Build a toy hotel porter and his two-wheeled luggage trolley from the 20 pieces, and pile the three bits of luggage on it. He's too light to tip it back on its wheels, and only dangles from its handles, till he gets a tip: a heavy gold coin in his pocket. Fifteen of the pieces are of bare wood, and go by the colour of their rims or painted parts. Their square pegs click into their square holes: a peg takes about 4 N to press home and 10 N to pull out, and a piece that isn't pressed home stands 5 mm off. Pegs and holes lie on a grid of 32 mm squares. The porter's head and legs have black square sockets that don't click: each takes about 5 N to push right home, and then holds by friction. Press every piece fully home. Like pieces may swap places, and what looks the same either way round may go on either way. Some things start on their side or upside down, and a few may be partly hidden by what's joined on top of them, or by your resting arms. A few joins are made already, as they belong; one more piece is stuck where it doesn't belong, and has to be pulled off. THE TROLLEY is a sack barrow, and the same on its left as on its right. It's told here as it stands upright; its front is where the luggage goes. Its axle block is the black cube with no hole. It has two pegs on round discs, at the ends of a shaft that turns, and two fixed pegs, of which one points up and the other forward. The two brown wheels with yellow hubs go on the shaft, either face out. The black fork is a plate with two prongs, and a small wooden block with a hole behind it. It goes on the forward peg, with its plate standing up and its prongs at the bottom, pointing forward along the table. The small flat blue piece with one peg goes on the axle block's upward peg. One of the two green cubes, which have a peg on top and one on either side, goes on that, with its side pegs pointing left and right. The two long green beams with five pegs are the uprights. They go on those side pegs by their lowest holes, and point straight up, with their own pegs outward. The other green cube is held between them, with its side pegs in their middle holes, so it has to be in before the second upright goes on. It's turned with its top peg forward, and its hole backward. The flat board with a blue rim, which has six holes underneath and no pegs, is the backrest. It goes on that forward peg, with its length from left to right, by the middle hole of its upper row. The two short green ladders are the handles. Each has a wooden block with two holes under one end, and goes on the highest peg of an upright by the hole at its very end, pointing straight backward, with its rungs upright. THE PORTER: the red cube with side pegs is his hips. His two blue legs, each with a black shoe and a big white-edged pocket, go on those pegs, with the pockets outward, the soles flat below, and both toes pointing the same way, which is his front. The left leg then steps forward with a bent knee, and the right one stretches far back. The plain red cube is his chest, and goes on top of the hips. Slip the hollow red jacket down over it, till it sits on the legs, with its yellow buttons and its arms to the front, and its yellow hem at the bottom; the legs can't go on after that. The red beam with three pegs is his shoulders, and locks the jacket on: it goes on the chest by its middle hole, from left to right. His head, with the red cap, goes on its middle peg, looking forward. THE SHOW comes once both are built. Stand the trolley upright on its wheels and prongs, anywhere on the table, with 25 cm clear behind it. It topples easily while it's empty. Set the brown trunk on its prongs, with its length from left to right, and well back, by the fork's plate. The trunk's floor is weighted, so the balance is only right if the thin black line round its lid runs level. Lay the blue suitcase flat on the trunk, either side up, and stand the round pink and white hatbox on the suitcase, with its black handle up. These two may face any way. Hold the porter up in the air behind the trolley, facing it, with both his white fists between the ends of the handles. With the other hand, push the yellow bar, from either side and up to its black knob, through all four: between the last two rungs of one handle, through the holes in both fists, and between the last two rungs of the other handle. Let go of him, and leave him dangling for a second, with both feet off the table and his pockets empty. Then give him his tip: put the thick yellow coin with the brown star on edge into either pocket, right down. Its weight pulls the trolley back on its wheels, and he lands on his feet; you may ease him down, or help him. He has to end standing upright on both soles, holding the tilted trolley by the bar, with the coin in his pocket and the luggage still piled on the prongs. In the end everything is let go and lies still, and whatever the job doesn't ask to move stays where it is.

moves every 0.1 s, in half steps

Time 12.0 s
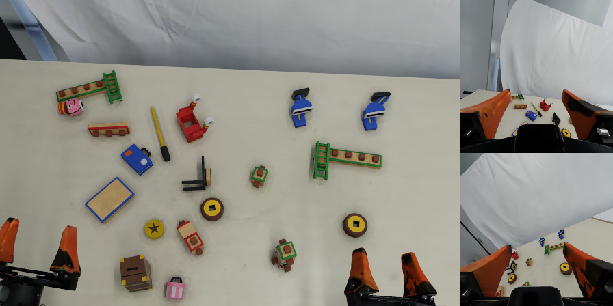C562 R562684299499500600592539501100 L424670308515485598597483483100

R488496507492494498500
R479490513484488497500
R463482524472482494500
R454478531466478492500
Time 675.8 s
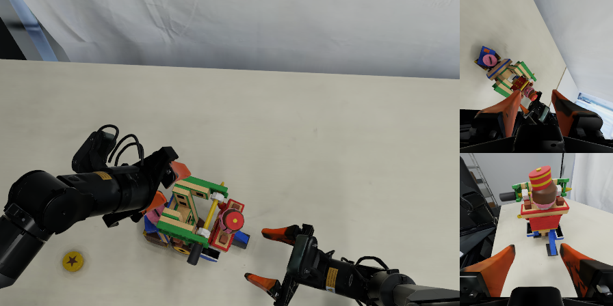C562 R513715306414536535539504592087 L474666326552575540565434538059

R525524477492520496500 L444528533509488512500
R529522486494522494500 L440536533505486514500
R533526488492526494500 L430546536503484516500
R528522493494520494500 L445536529503488514500
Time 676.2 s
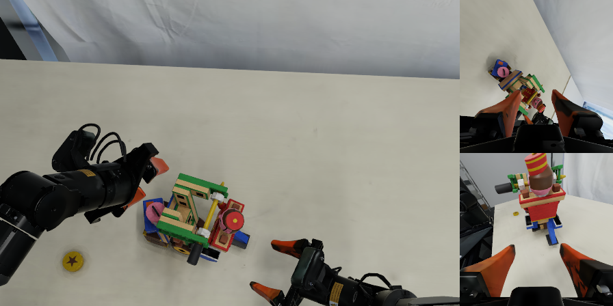C562 R516718303419539543549507587087 L464671330544578544567438542059

R531514512498524492500 L445540525503490514500
R536508532500526492500 L441546523501490516500
R544506542502532492500 L431556524499488518500
R536506532500524494500 L447544519499490514500
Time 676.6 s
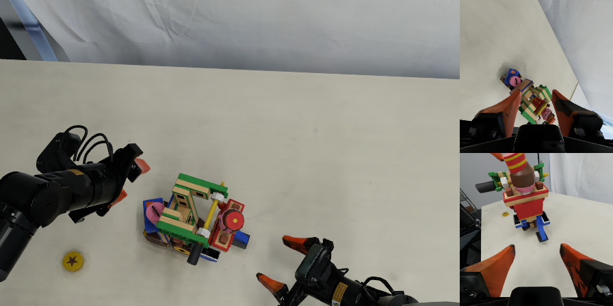C562 R521719307426541553561506579087 L455678332536582545569444547059

R536508528498524494500 L447546515499490514500
R537510526494526496500 L443552513497490516500
R542510530492532496500 L433562514493488518500
R535508522492526496500 L447546511495492514500
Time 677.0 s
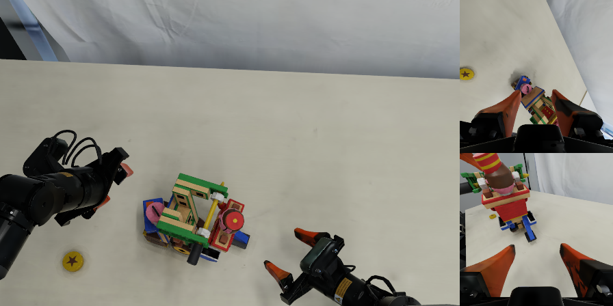C562 R526720312435543562571506570087 L446685333527586544570451553059

R533510518490524499500 L448552507493492514500
R535514514488526501500 L446562503491492515500
R537514516486528503500 L436574499487490517500
R531512512488524503500 L450560503489492515500
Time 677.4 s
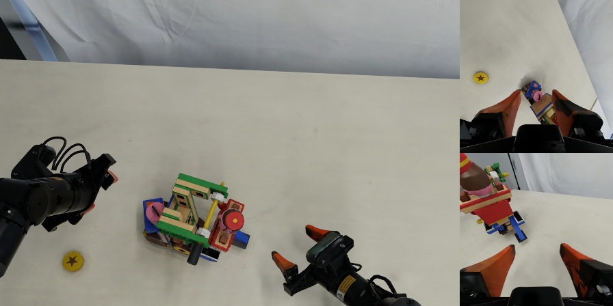C562 R531721315443546568579509560087 L438692333519589541570458558059

R530512508486522503500 L452562497487494513500
R530512508486524503500 L449568491485494513500
R535514510484528505500 L443580485481492515500
R528512506486522503500 L457564488485494513500
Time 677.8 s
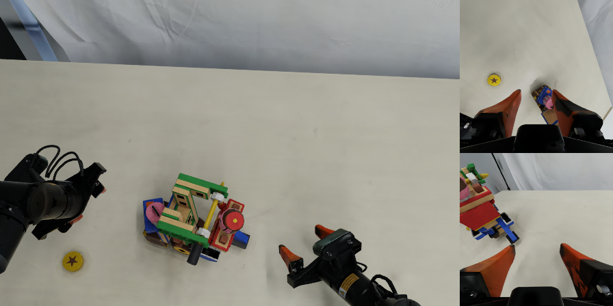C562 R535723317451550572586515549087 L430701331513593533569467564059

R528510508486522505500 L457564484483496513500
R529508510486524507500 L455570478481496511500
R531508514486528509500 L448580471477494511500
R525504515490522507500 L461564476482496509500
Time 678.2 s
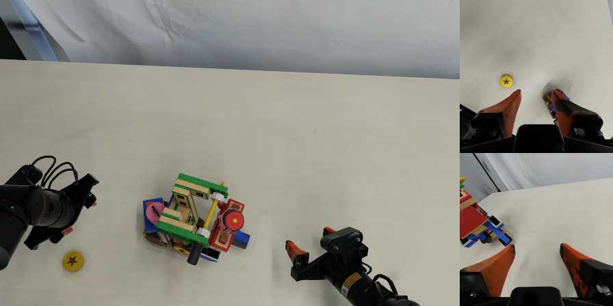C562 R539725317458553574591521536087 L424710327508597524569477569059

R522484535498520508500 L462562472480498509500
R521466557505522510500 L462566464478498509500
R524452575507526514500 L455578454472496509500
R519462559505520512500 L466562464478498509500
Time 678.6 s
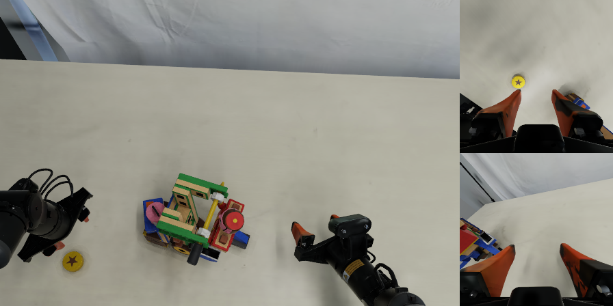C562 R542720326464550579593526526087 L418719321504599513567488573059

R515458555505518512500 L470554464480498507500
R513452557507516512500 L474552461480498507500
R516440567509520516500 L472558455478498505500
R511452553509516512500 L478548463482500505500
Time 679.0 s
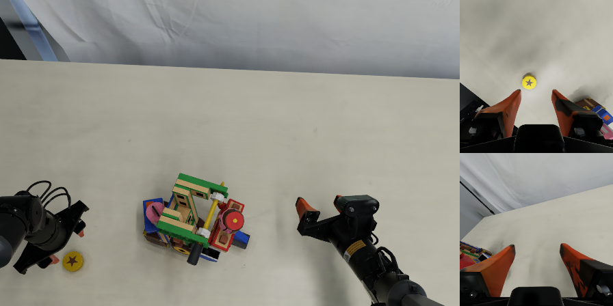C562 R544714335468545584593532518087 L414726316502600503566497575059

R509448552509514514500 L483542475486500505500
R507442554509512514500 L487540483490500505500
R507430560511514517500 L489544485492500502500
R506444546509512514500 L491536486494500502500
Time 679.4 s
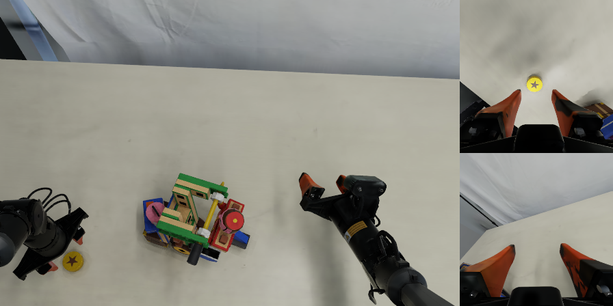C562 R545706344471538588591538513087 L413731314501600499566500575059

R504440544509510514500 L493524488
R504434546511510515500 L495516490
R503422552513512519500 L495514490
R502436538511508515500 L495514490
